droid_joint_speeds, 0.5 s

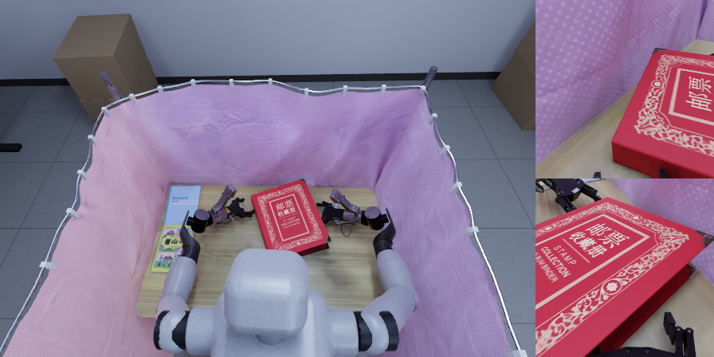R joints 31 35 -30 -55 20 -1 60, 535 -186 40, 38 80 -46, 90 -43 -1, 71. L joints -23 21 18 -67 -5 17 -44, 571 123 30, 56 -66 -50, -77 -64 0, 71. Camera -123 -12 1240, 57 3 -82, 1 -100 -3

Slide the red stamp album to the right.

[-0.02, 0.03, 0.01, -0.02, 0.01, 0.00, 0.00, 0.00, -0.04, -0.02, 0.01, 0.04, 0.01, 0.00, 0.00, 0.00]
